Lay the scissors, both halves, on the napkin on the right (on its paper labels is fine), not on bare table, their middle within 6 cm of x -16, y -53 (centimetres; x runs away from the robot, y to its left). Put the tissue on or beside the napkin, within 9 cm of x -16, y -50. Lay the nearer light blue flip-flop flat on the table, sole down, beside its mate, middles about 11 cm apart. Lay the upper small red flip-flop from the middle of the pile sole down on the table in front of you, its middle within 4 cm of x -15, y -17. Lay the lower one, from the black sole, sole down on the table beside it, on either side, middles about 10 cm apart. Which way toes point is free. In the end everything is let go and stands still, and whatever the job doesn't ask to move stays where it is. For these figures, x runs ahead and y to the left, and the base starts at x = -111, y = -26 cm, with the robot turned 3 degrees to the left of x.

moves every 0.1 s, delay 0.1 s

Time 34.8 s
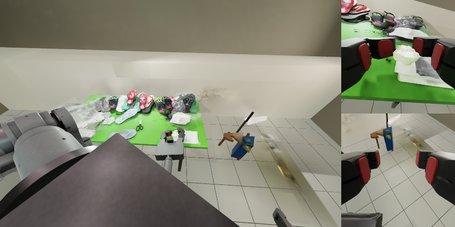C543 R646685262544567560581501441106e582619128 L508687400511529595599486493047e430638296 E535543

L500499500500500500511
L499498500500500500540
L498498500500500500517
L497493501500500500512
L496488501500500500524
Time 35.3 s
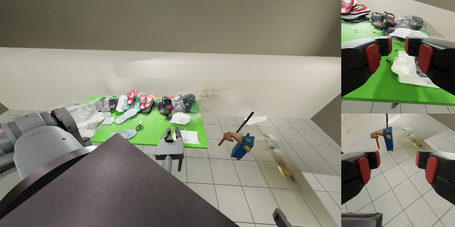C543 R646685262544567560581501441106e582619128 L507685401511529595599485493078e429638296 E535543

L497484500500500500515
L498482500500500500531
L501479500500500500518
L503477499500500500522
L498473513492501502505e499500497
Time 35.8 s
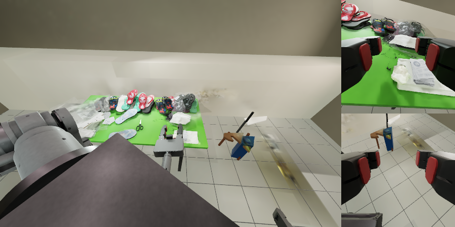C543 R646685262544567560581501441106e582619128 L507675401511528595599486493106e428638297 E535543

L493471527484502505500e503499505
L491471531481502505500
L494471530481503504500
L494470531481503504500
L495469531481503504500e547474568
